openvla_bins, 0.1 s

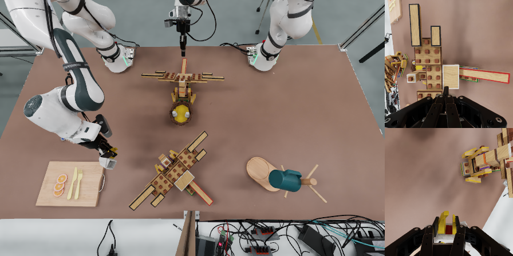R -381 114 746, 25 52 82, 57 60 -56, 40. L -54 -441 932, -3 81 59, 5 -59 81, 0. Camera 939, -2 -34 -94

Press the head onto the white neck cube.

135 123 116 132 141 133 0 128 128 128 128 128 128 0
